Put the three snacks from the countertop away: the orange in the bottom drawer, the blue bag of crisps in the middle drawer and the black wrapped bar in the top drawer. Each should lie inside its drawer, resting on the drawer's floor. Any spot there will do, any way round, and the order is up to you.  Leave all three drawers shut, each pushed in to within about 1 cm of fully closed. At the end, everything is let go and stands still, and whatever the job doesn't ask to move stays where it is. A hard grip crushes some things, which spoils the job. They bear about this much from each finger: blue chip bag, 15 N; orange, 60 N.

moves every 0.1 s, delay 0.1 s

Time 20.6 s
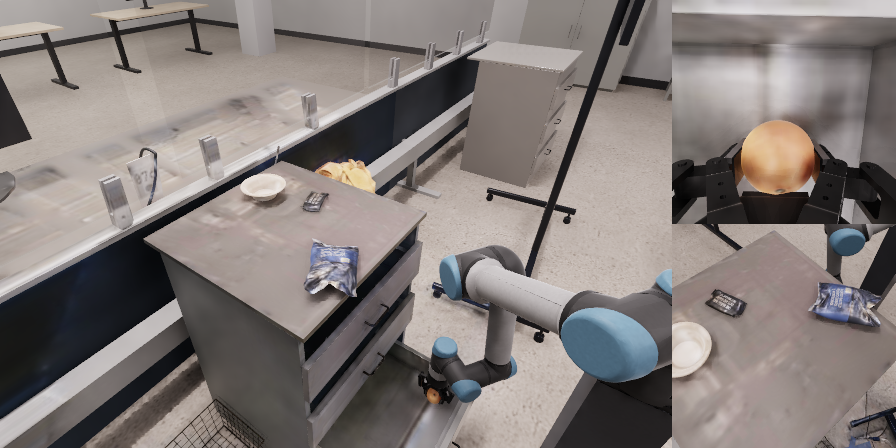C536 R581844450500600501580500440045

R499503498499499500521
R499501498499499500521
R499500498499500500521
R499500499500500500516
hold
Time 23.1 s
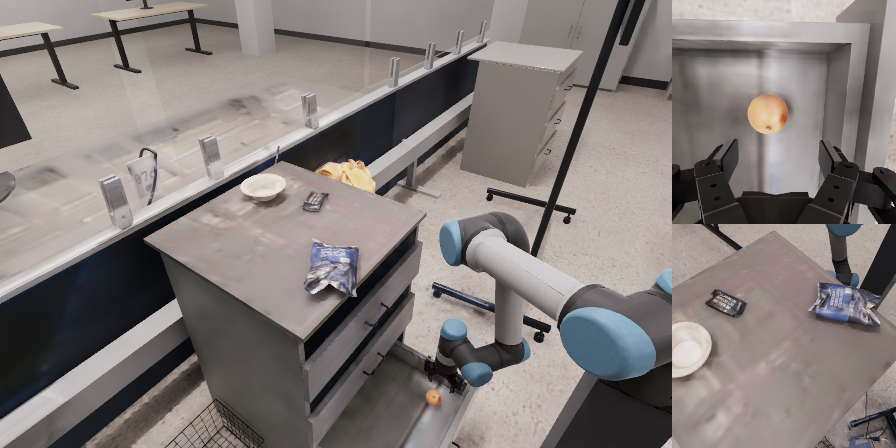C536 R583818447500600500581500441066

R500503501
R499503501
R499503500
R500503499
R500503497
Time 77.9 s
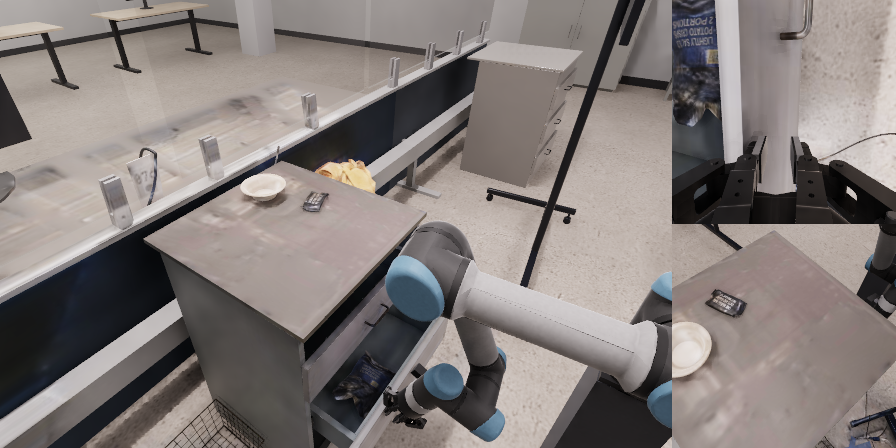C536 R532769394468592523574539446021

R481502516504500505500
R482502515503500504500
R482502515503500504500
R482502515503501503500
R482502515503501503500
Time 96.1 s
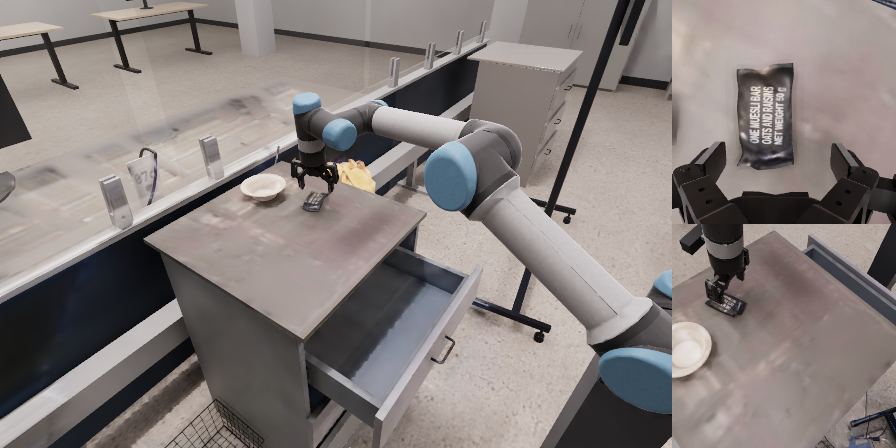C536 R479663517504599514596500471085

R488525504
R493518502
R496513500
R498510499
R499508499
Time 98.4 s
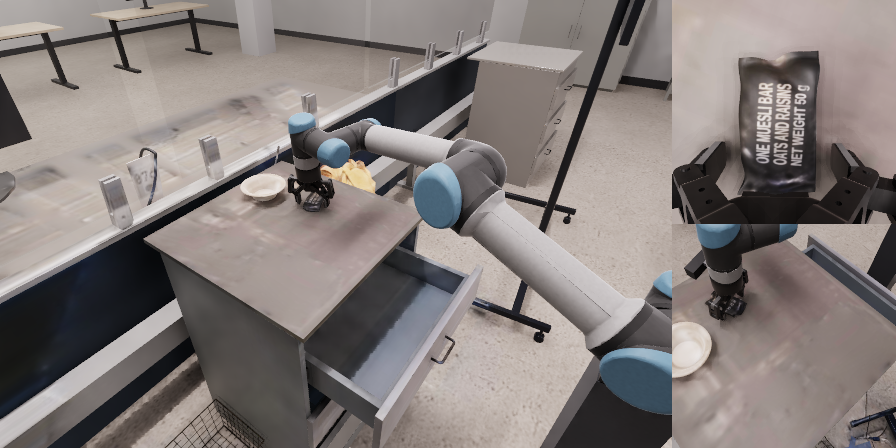C536 R476676518505599513596499472085

R501495502500500501460
R501497501500500501460
R500499501500500501460
hold
R500501500500500500465
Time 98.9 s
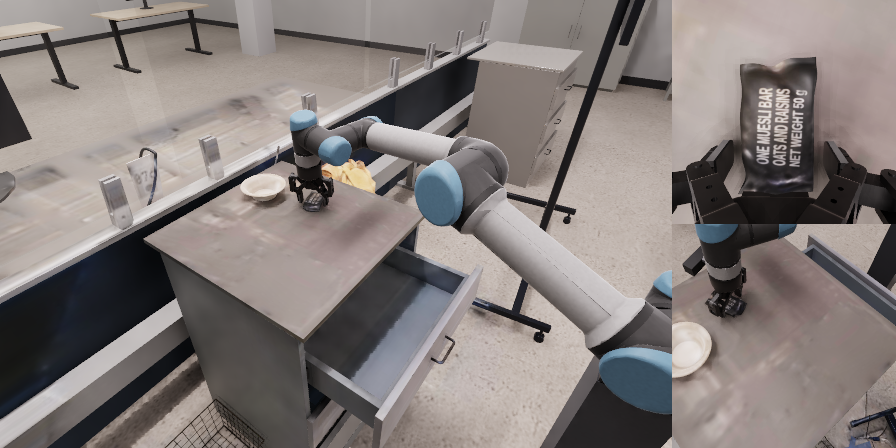C536 R476674519504599513596500472073

R500501499500500500479
R500502499500500499484
R500502499500500499484
R500502499500500499484
R500502499
R499503499
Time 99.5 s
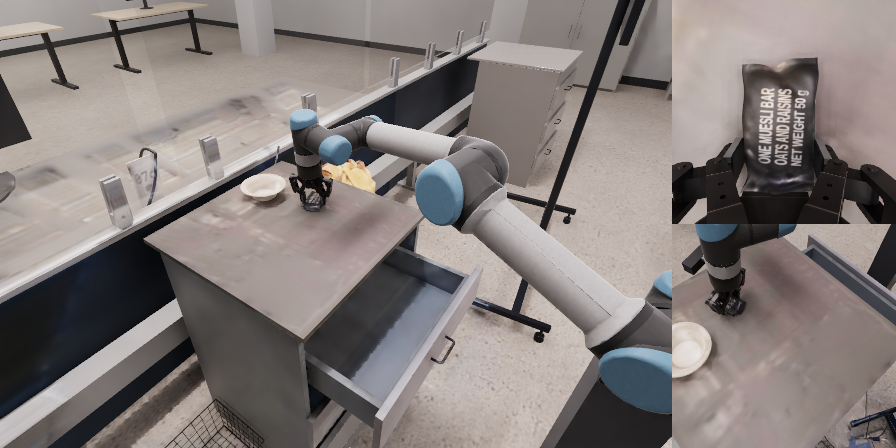C536 R476674519504599514596500472054

R499503499
R499503499
R502488497
R504474495
R515456487
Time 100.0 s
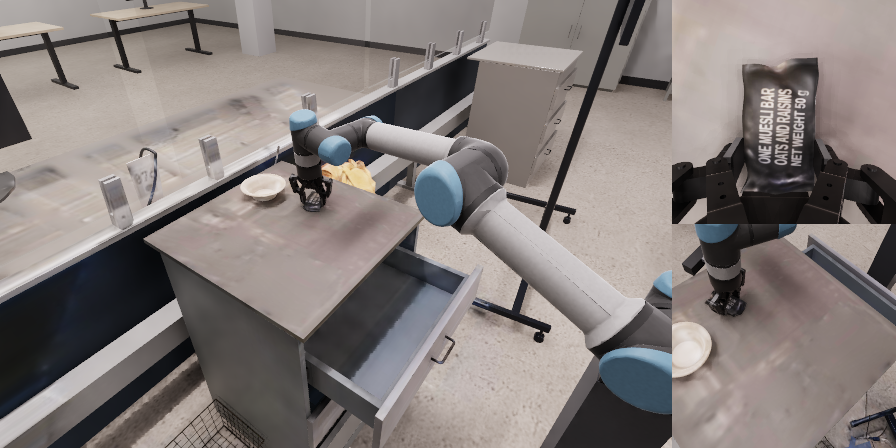C536 R477674519504599514596500472054

R525439480
R524445482
R520456486
R514470492
R509481497
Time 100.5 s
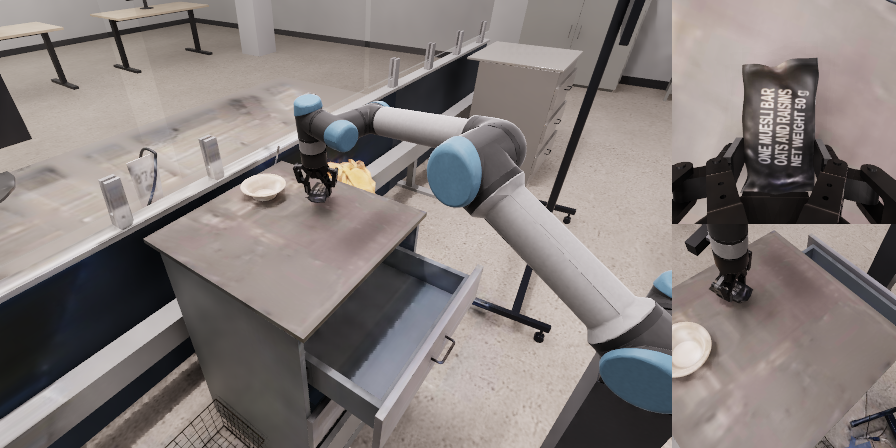C536 R482662514505599513596499472054

R505487500
R503490501
R502492502
R502493502
R502495502
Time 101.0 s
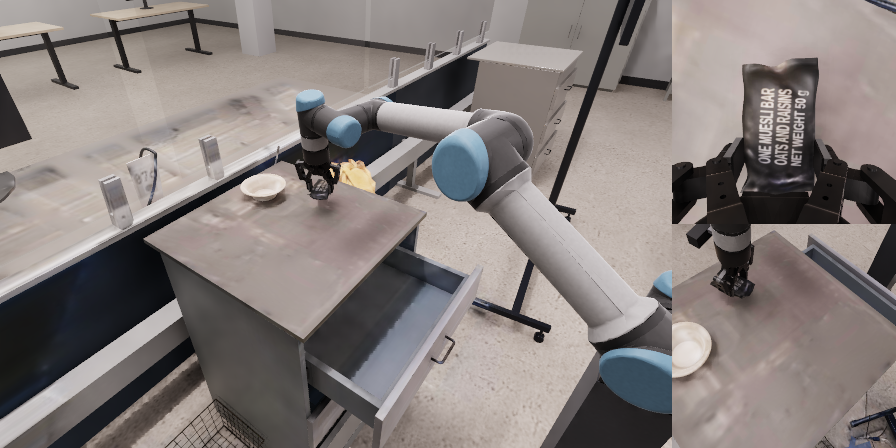C536 R483659513505599513596499472054

R501497502
hold
hold
hold
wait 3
R500502499
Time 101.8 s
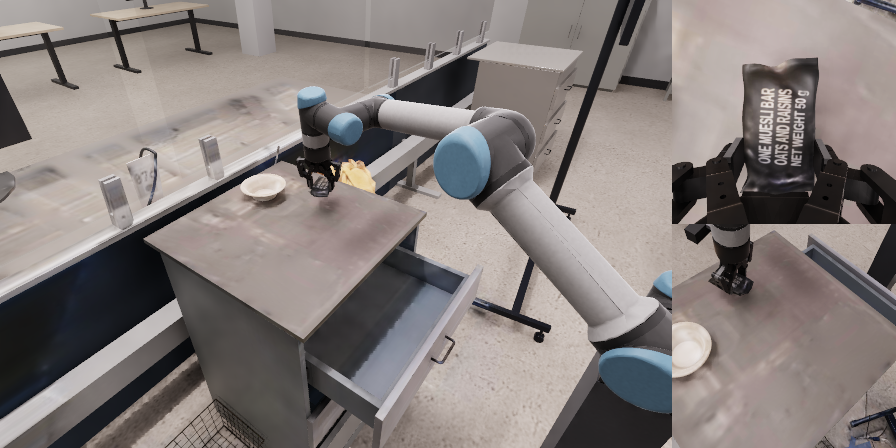C536 R483657514504599514596500472054

R500503499
R500503499
R500503499
R500503499
R500502499
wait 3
R501501499
R504501497
R508501495
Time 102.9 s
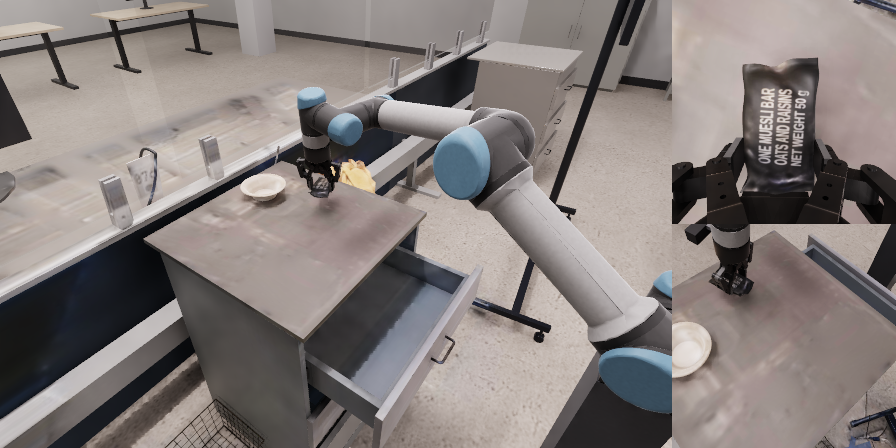C536 R484658514504599513596500472054

R514500492500501501490
R521498489500502501490
R529497486500503501490
R537498481501504501490
R545499475501504501490
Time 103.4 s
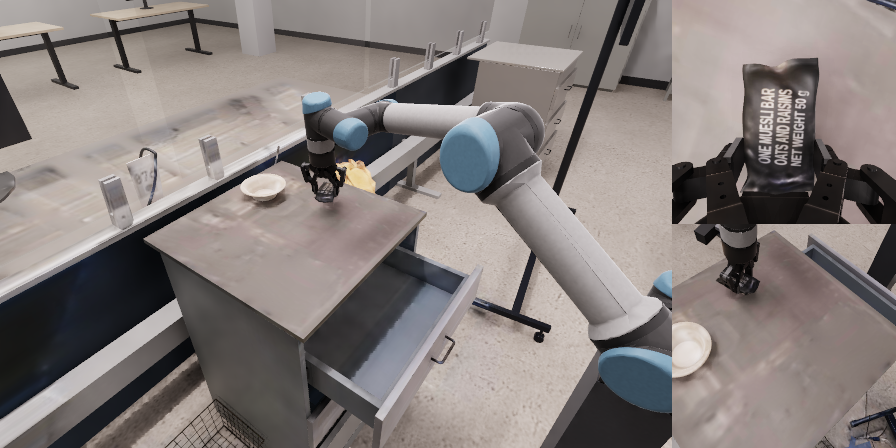C536 R488660510505599512596499471054

R552500468501505501490
R559501461501505501490
R565503454501505501490
R571505447501506501490
R575507440501506501490
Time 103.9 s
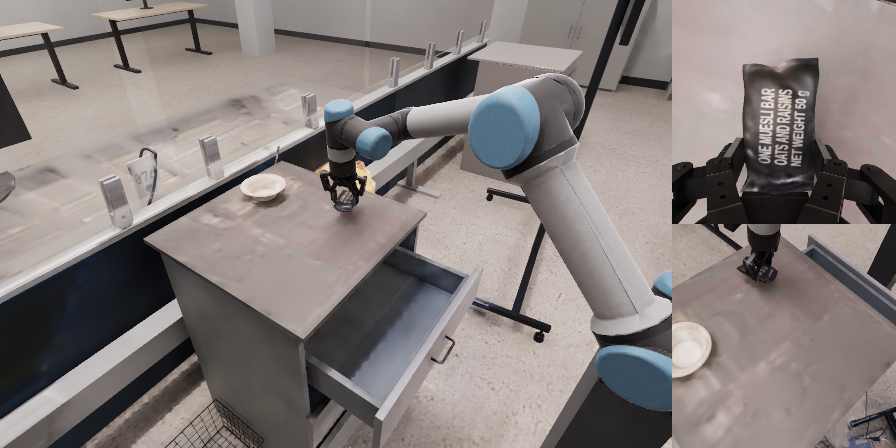C536 R504662499505599512594499467054

R579509434501506501490
R581510429501506500490
R581511426501506500490
R580512424501505500490
R578512424501505501490
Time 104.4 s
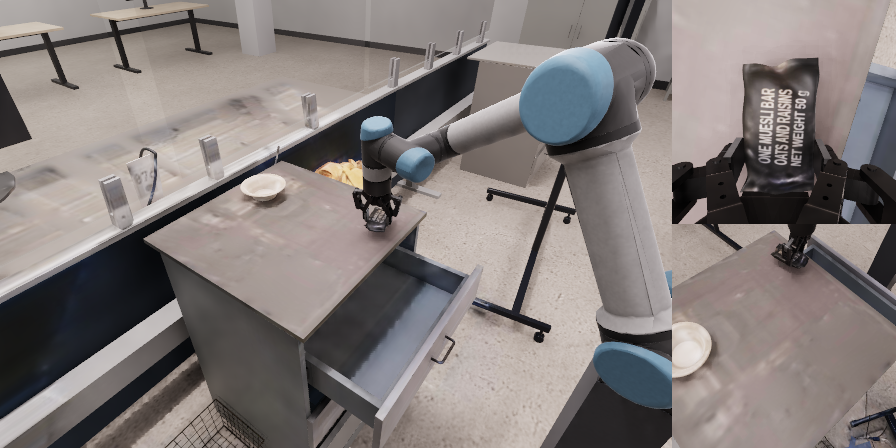C536 R527666479506599512592499461054

R574512425501505501490
R568512429501505501490
R561511435501504501490
R552509444501503501490
R542506455501503501490
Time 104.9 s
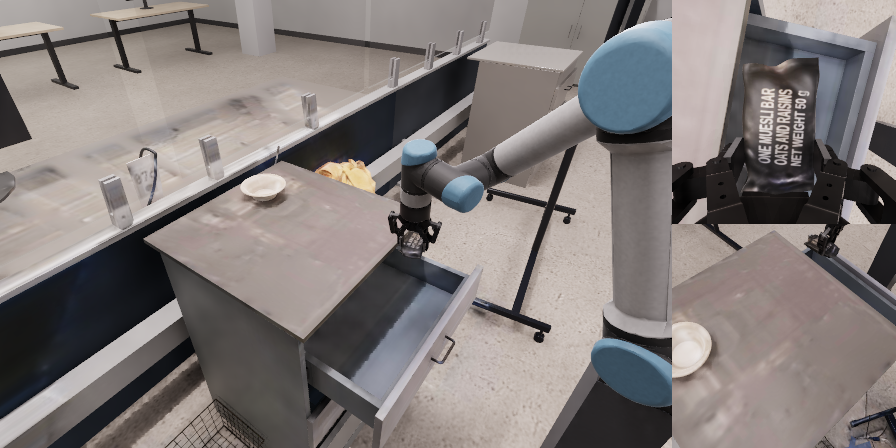C536 R547671458507599512591499458054

R530504468
R519501480
R511499490
R505497496
R502497500
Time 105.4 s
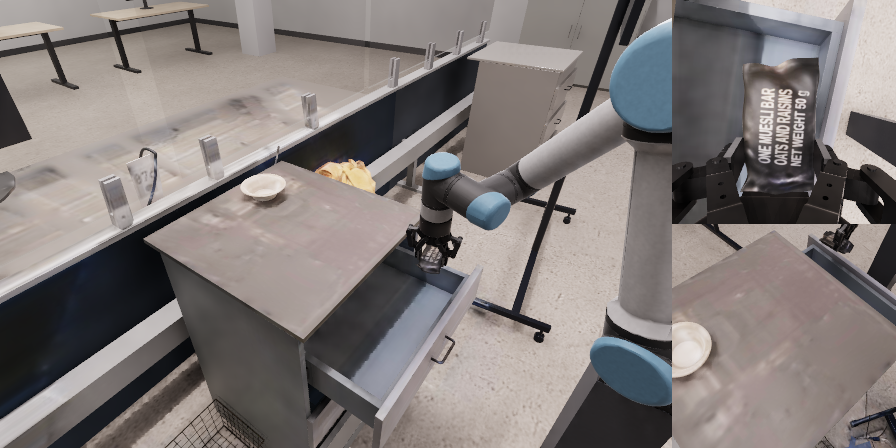C536 R557673446507599511590499456054

R501496502
R500496503
R500497503
R500497502
R500498501
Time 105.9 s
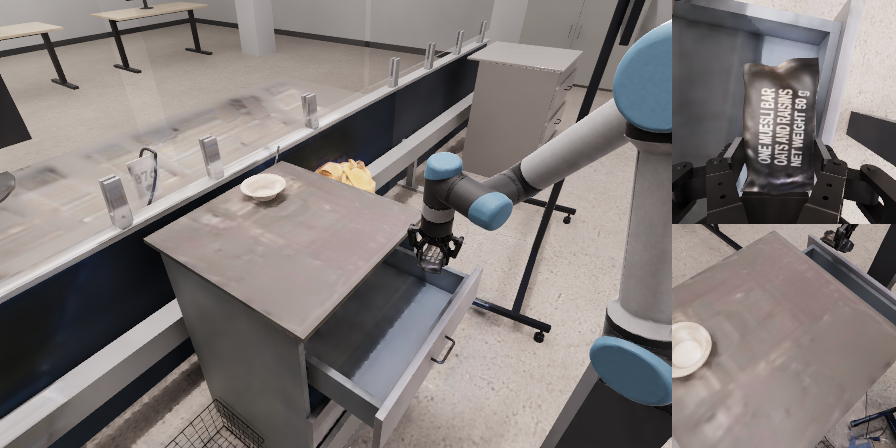C536 R558673446506599512589500455054

hold
hold
hold
R498508501
R493526506500502499490
R486552511500505499490
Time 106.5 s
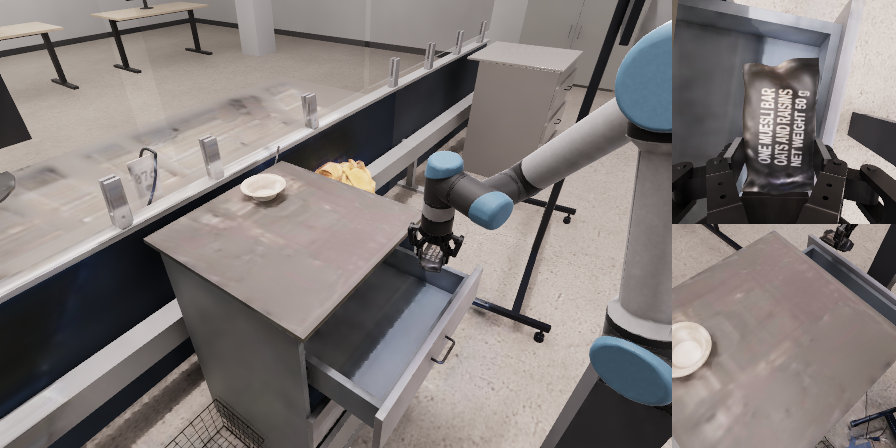C536 R558673447506599512589500455054

R481582514500508500490
R478608513500510500490
R480626508500511500490
R486602503500509500490
R491603497500509500490
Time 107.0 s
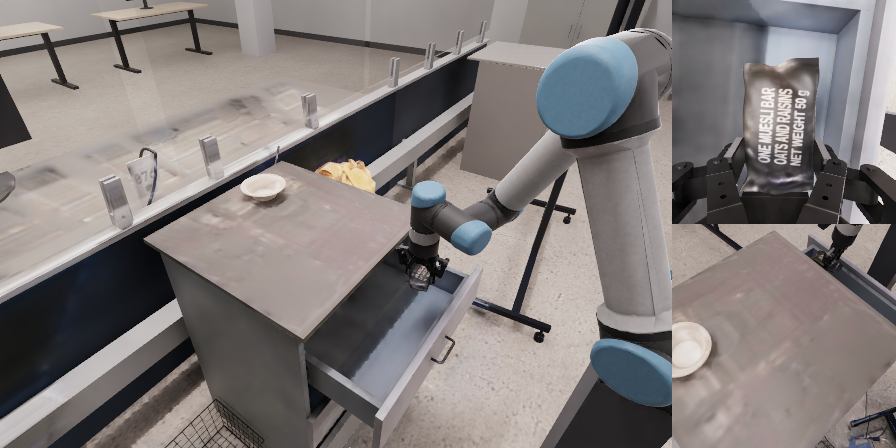C536 R553697451507599512585500448053

R495594492500508500490
R497579491500506499490
R499558492500504499490
R500537493
R500521495
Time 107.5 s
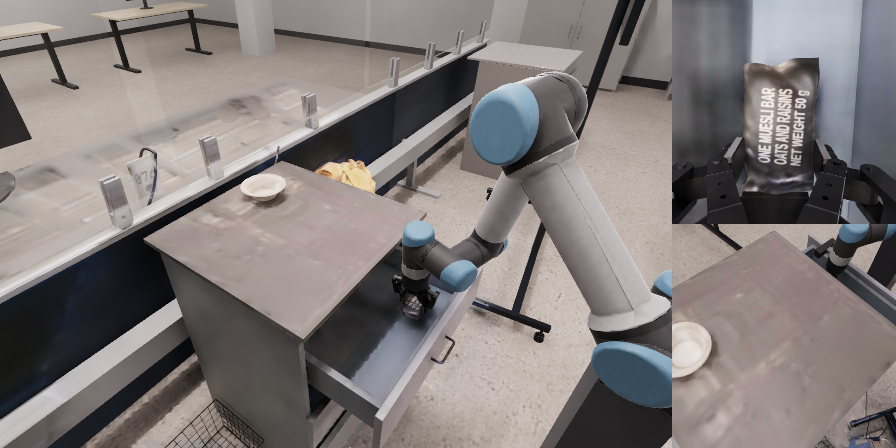C536 R551721450508599512581500442053

R500511497
R499506498
R499504498
R499503498
R500502499
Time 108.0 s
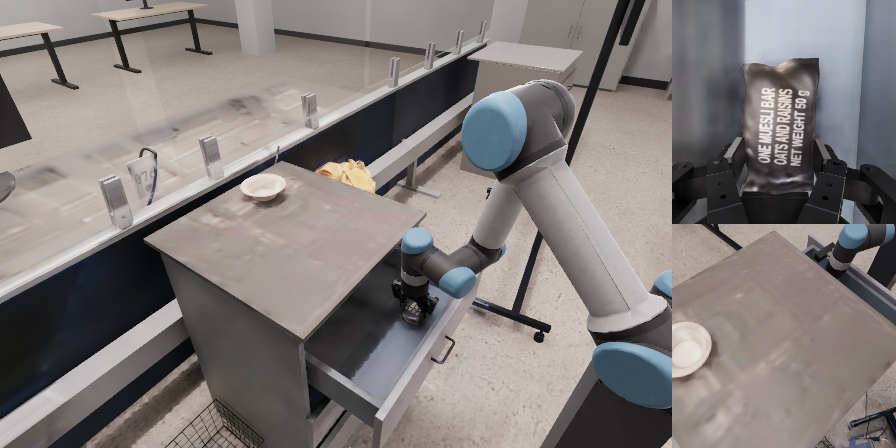C536 R551725449508599512581500441053

hold
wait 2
R500505500
R500511500
R500517500
R500519500
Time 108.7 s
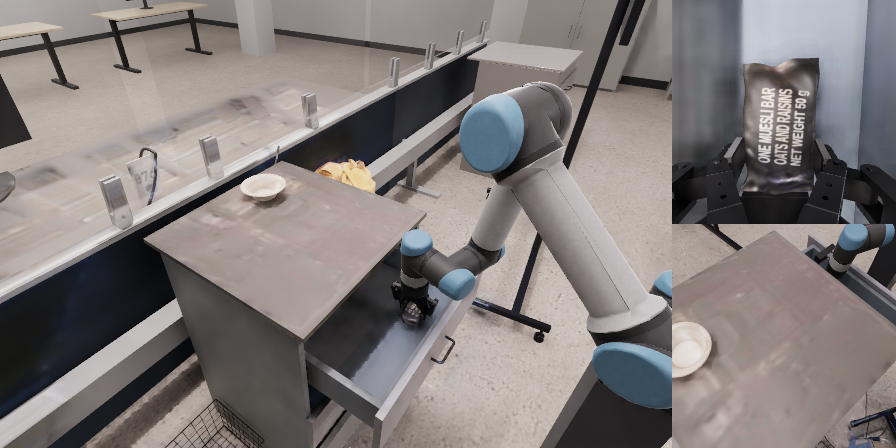C536 R551727448509599511581500441053

R500515500
R500510500
R500505500500500500517
R500502500500500500517
R500501500500500500517
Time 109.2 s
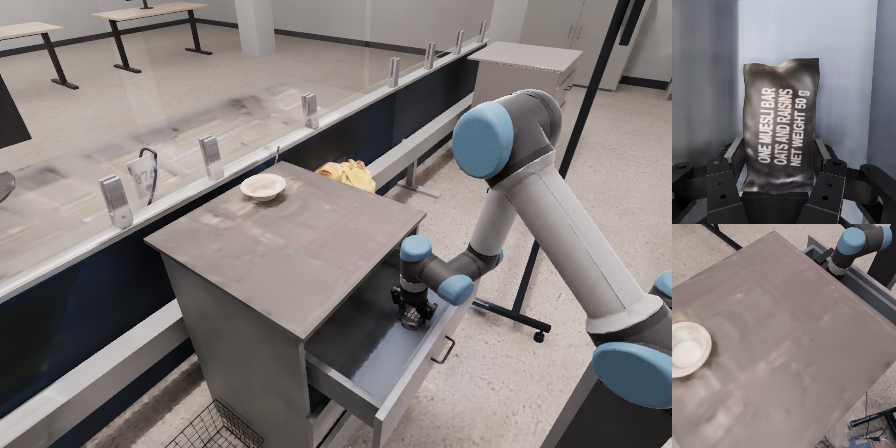C536 R551731448509599512581500441053

R500500500499500500517
R500500500499500500512
hold
hold
hold
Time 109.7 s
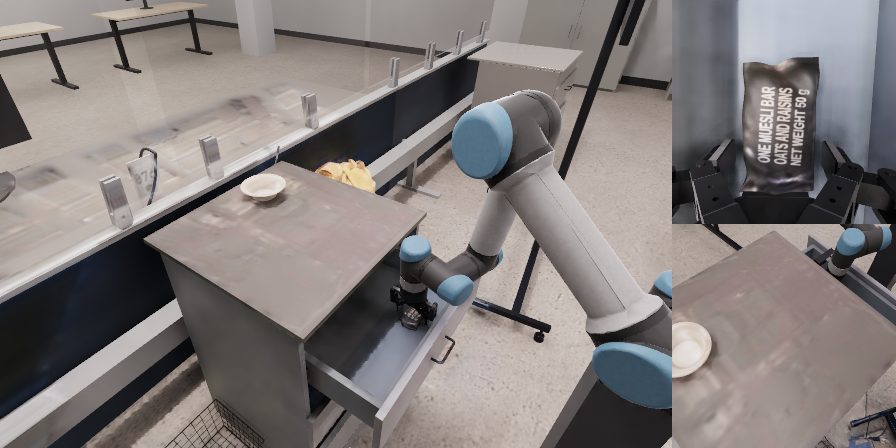C536 R551731448509599511581500441070

hold
hold
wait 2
R500479501
R500460500
R503439498
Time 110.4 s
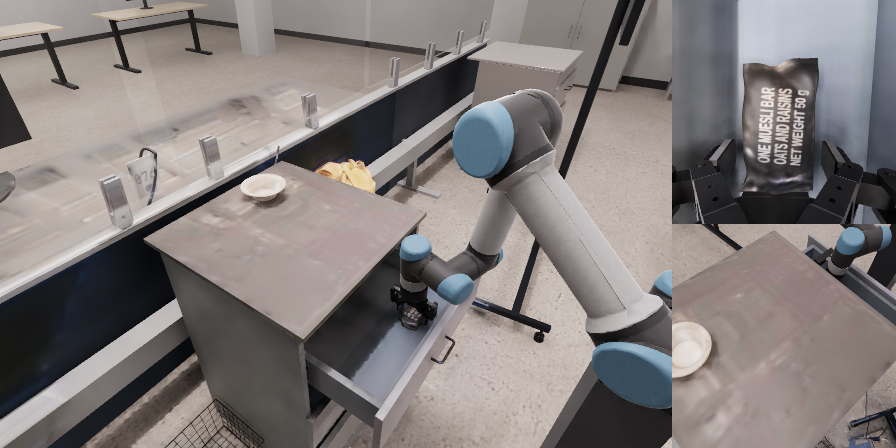C536 R551730449509599511581499441070

R506425495
R509422493
R511423491
R509443492
R507463494
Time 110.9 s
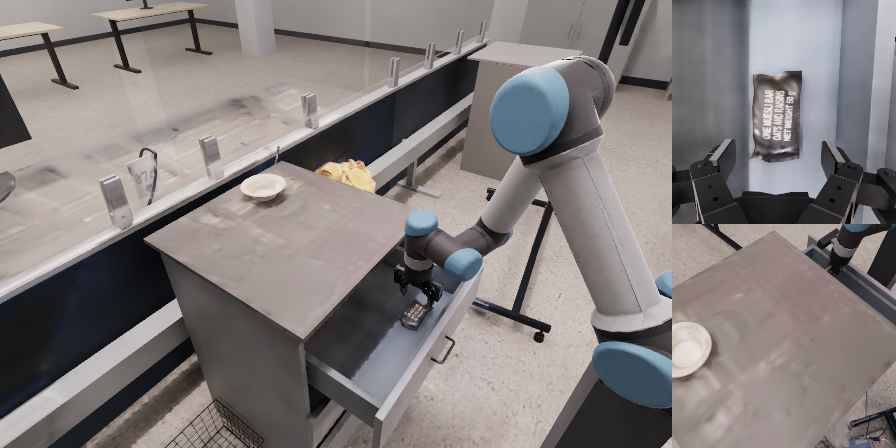C536 R552709448508599511581500441070

R504480496
R503491497
R502496498
R501499498
hold
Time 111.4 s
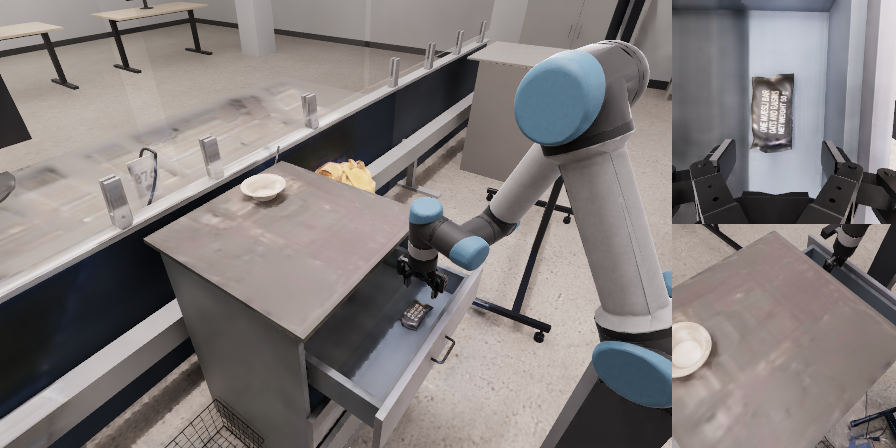C536 R553702447508599511581500441070

hold
hold
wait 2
R504499496500500503460
R509497493499500505460
R513496490498500508460
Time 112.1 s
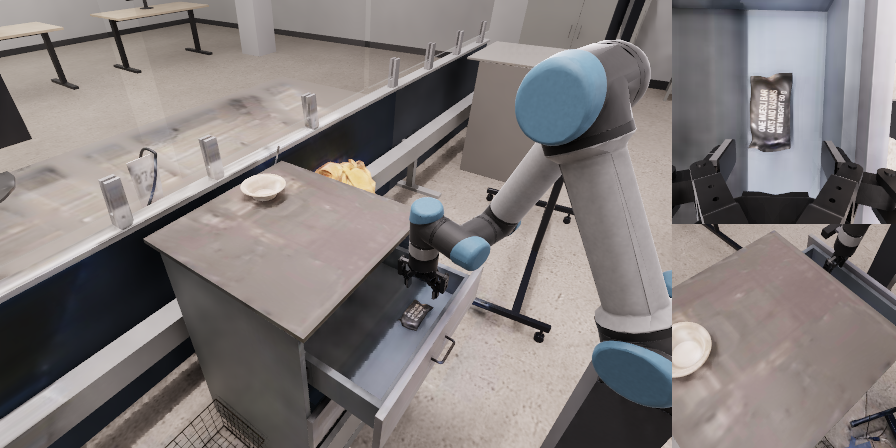C536 R554702446508599511581500441070

R516494488498500509490
R517493487498500510463
R518493487498500510477
R515494489498500508491
R515495489499500507491
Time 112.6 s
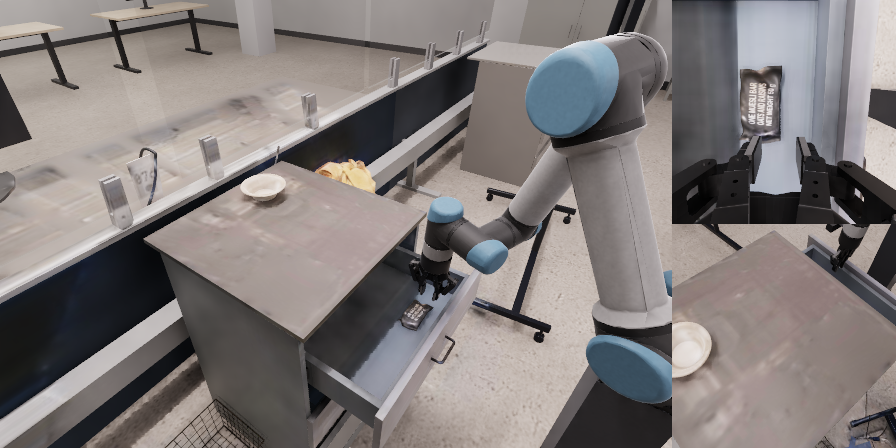C536 R558701443500600509581505441030

R516496489500500506500
R517497488500500505500
R518497488501500505500
R519497487501500504500
R519498487501500504500
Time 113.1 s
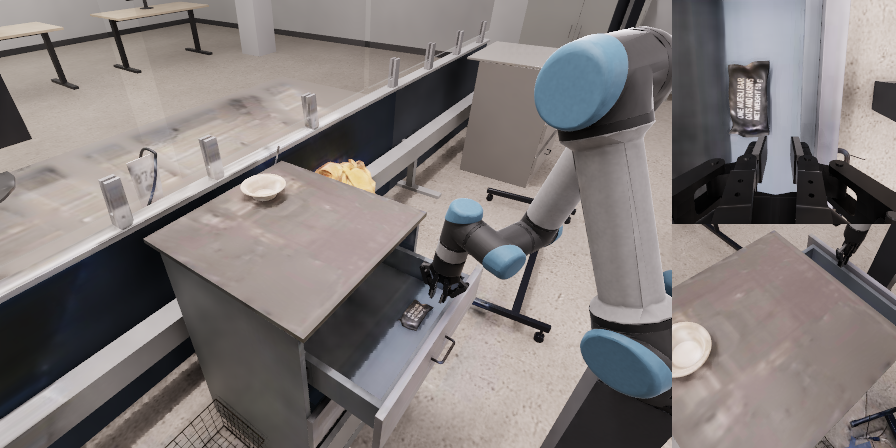C536 R563700439494600508580510441021

R519498487501500504500
R518498488501500504500
R518498488501500504500
R518499488501500503500
R519499487502500503500
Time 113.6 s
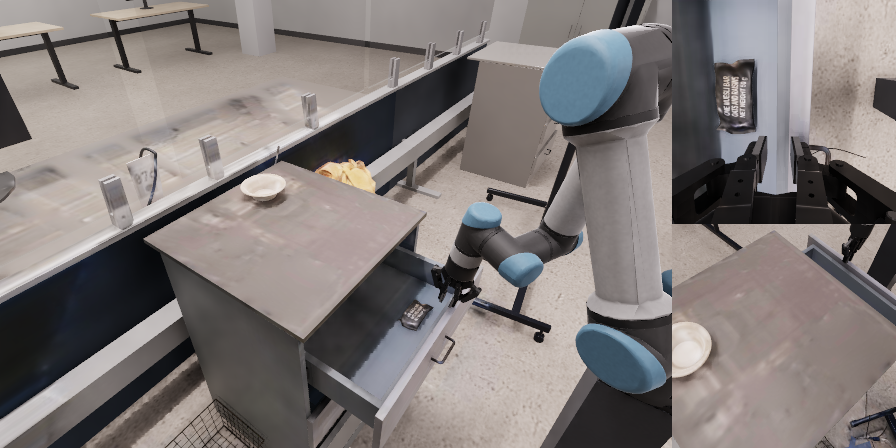C536 R569699435489599508580513441021

R519499487502500503500
R520500487502500503500
R520500487502500503500
R520500486502500503500
R518501487
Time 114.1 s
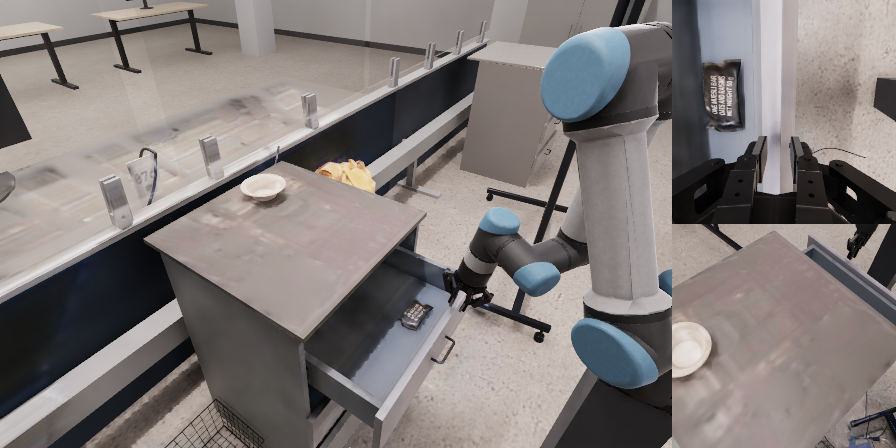C536 R575699430486598510579517441021

R517505488
R515510489501500501500
R514514490501500501500
R511514492
R508517494
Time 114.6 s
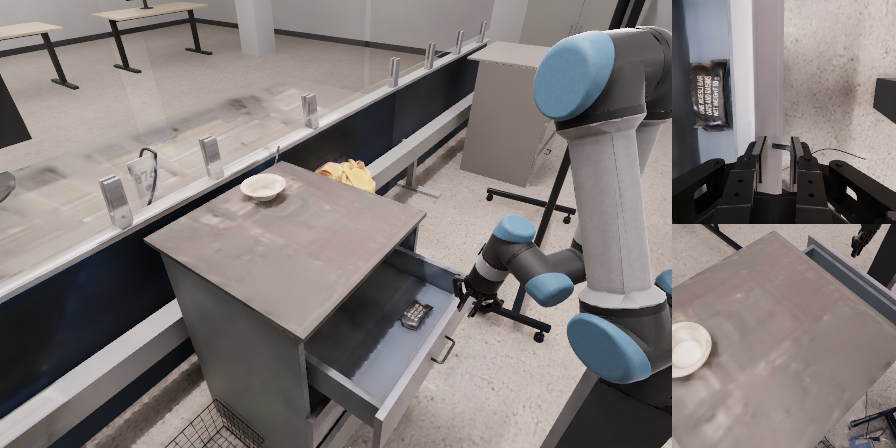C536 R579700427484598512579519442021

R505519497
R503522498
R501524499
R501522500
R498517502
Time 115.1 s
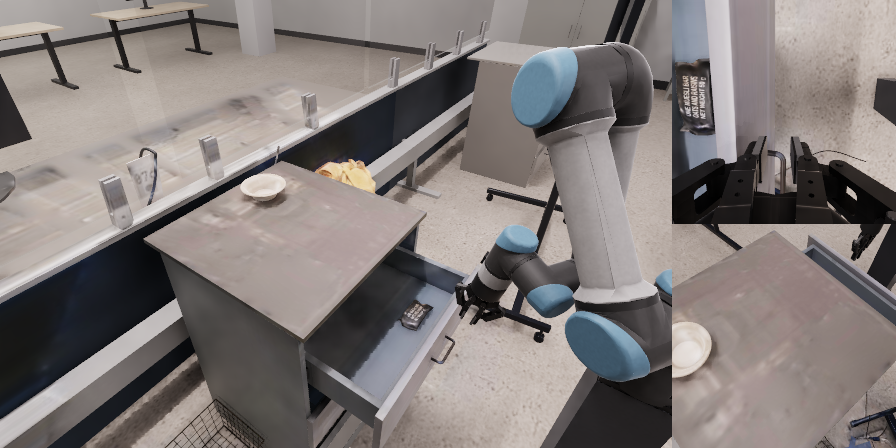C536 R581706425484598512579520442021

R495512504
R493507506
R492505506
R492503506
R492502506
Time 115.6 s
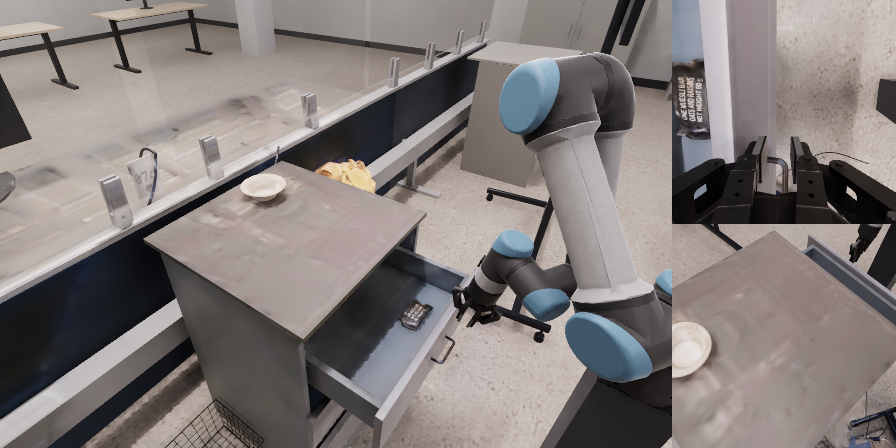C536 R580710427484598512579520442021

R492501506
R491501507
R488500509501500502500
R485500512503500503500
R482500514504500505500
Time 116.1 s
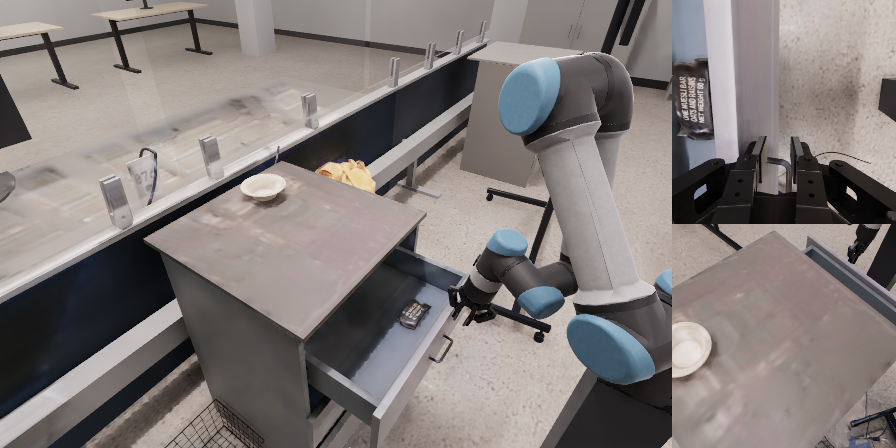C536 R577710428484598512579520442021

R480500515504500505500
R479500516504499506500
R478500516504499506500
R478500516504500506500
R482500513504500505500
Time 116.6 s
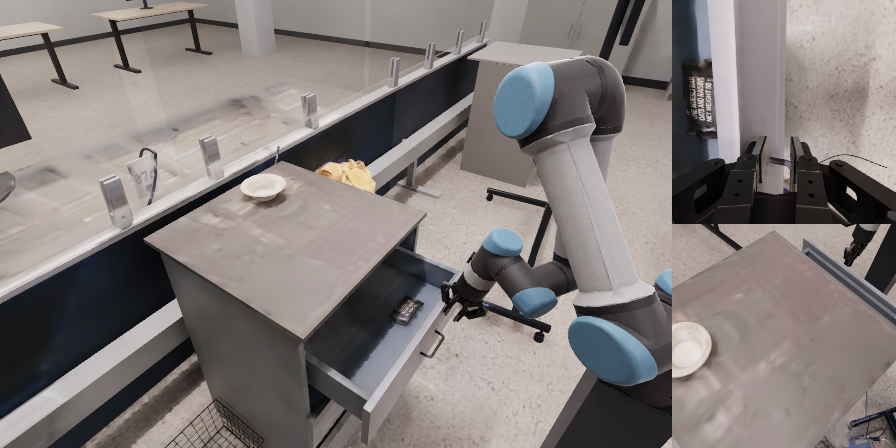C536 R572710432479596516578527443021

R482500513504500505500
R482500513504500505500
R481500514504500506500
R480500515505500506500
R479500515505500506500
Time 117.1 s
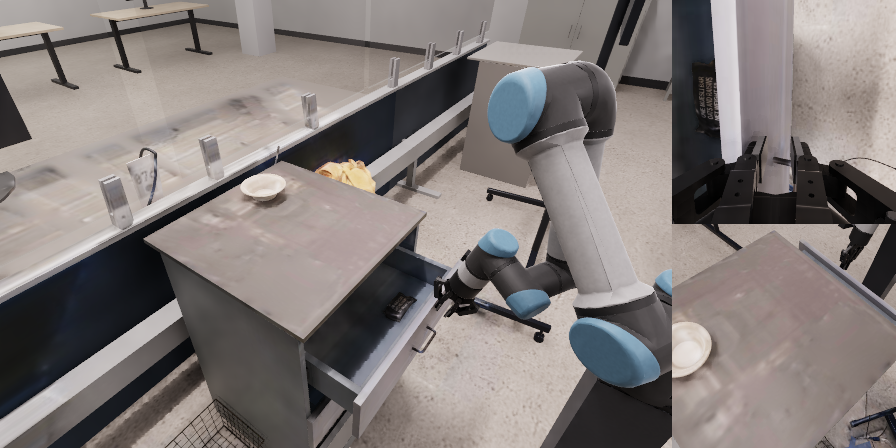C536 R567710436474594519576533444021

R478500516505500506500
R478500516505500506500
R480500514504500506500
R480500514504500506500
R480500514504500506500
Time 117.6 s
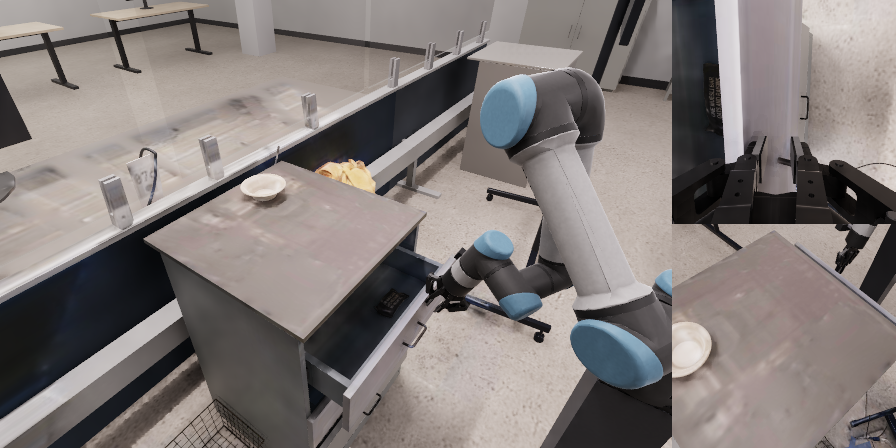C536 R561710440469592524574539445021

R479500515504500506500
R478500515504499505500
R478500516504499505500
R478500516504499505500
R478500516504500506500
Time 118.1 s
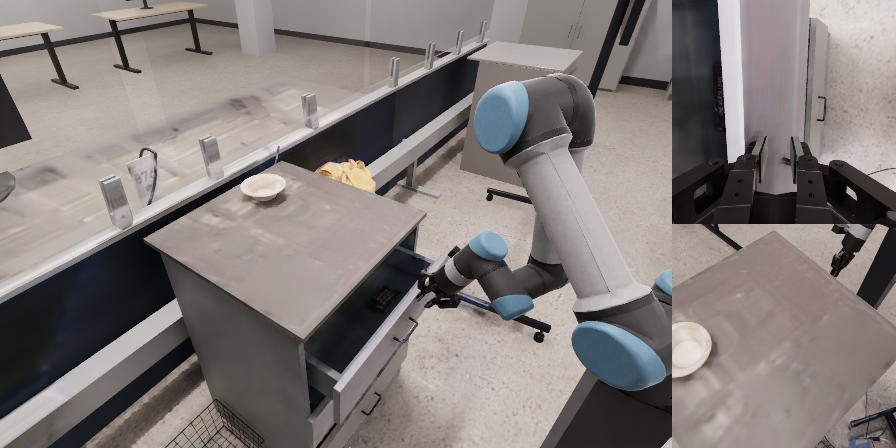C536 R556710444464589527572545447021

R479500515504500505500
R479500515503500504500
R479500514502500503500
R479500515
R479501515
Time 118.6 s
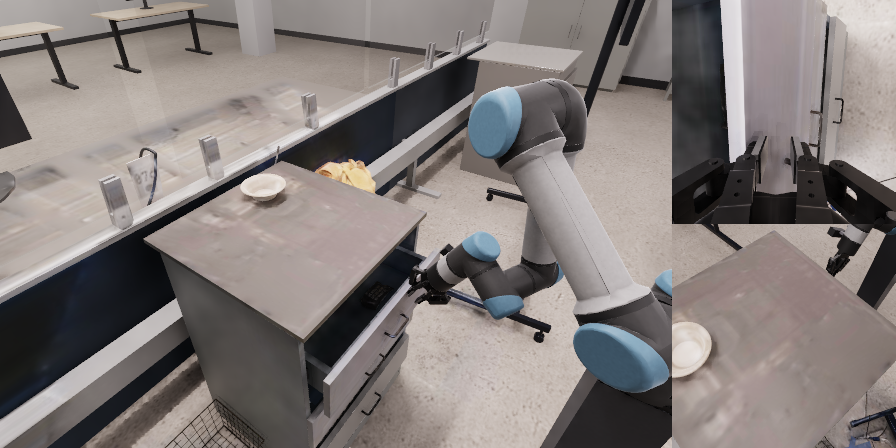C536 R550710449459586530569551449021

R479501515
R479501515
R479500515
R480500514
R479499515
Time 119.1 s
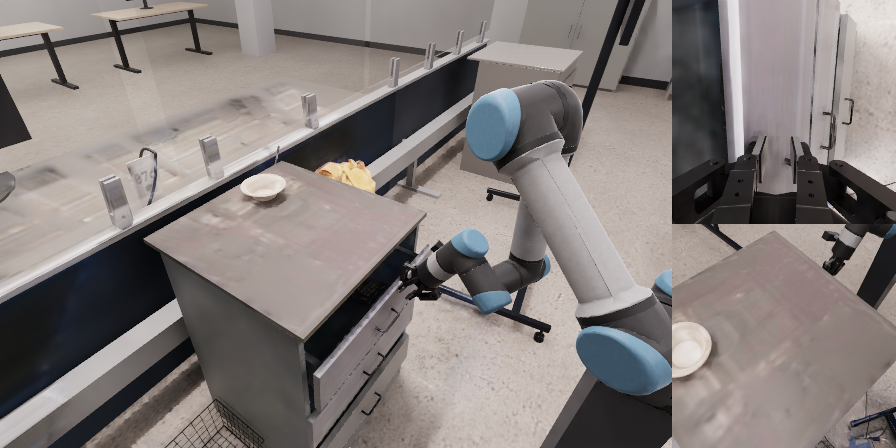C536 R544710453459586530569551449021

R479499515
R480499515
R485499511
R489499508
R493499505
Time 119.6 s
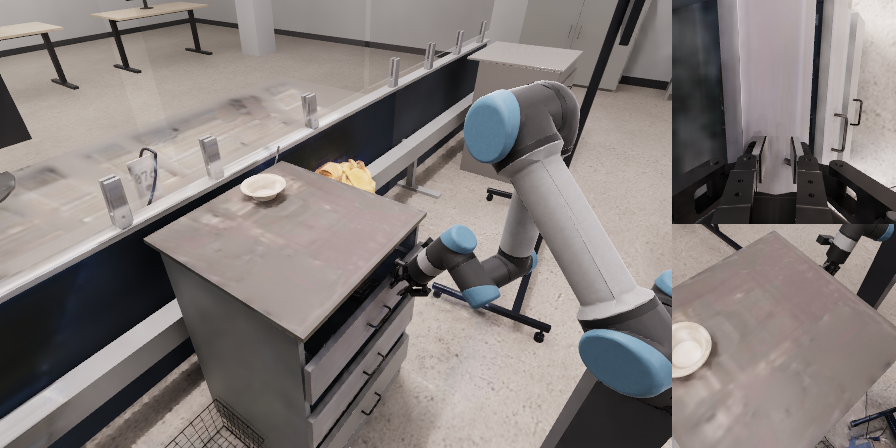C536 R538710457459586530569551449021

R496499503
R497499502
R498499501
R498499501
hold
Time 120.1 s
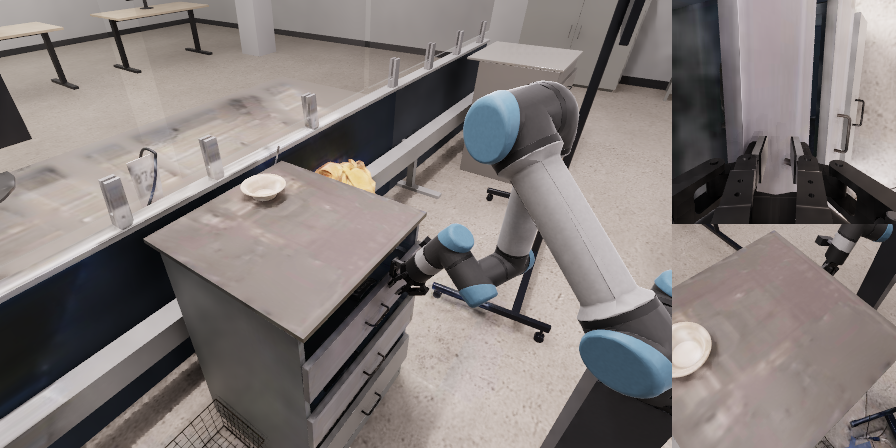C536 R537710458459586530569551449021

R515485489500500500540
R531472477500500500540
R545460467500500500540
R555452460500500500540
R549457464500500500540
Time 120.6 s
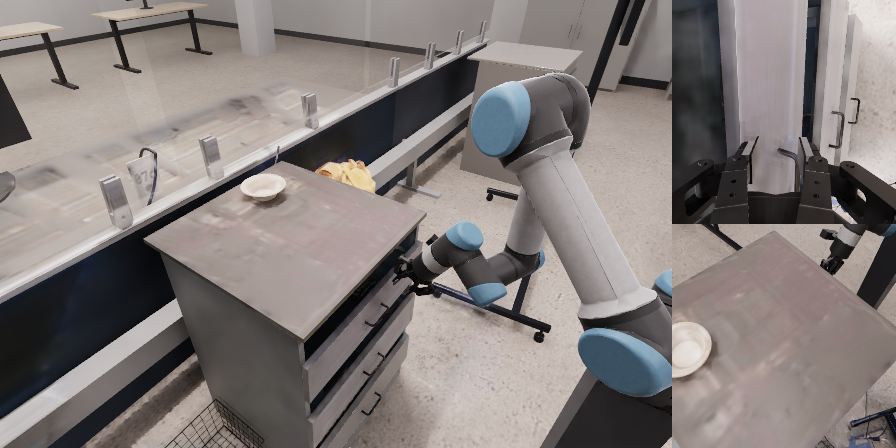C536 R541706455458586530569552449033

R541465470500500500538
R528477480500500500525
R517486488500500500524
R510493494500500500516
R506497497
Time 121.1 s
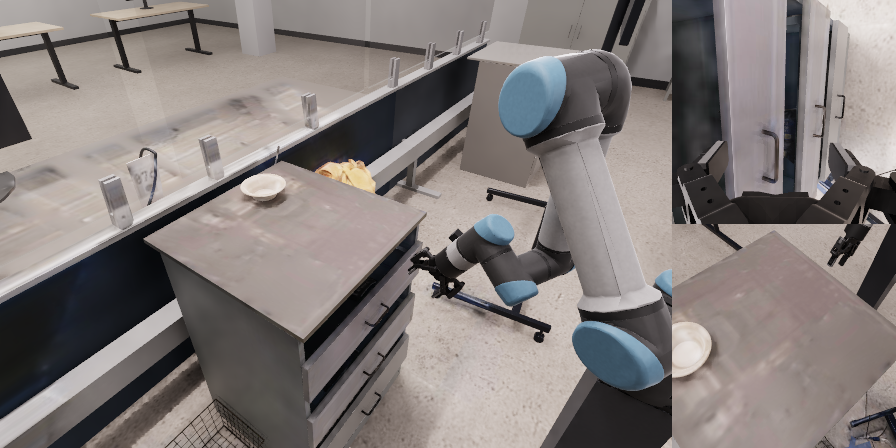C536 R553695446458586531569552449083

R504499498
R503500499
R502500499
hold
hold
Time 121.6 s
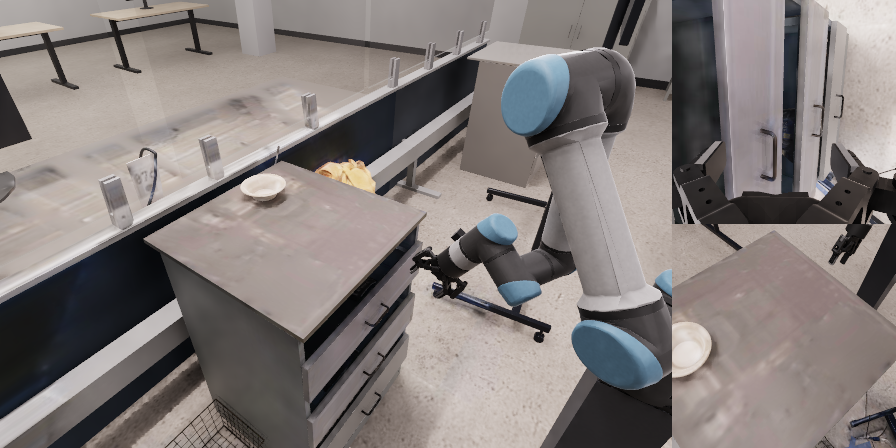C536 R554694446458586531569552449085

hold
hold
hold
hold
hold
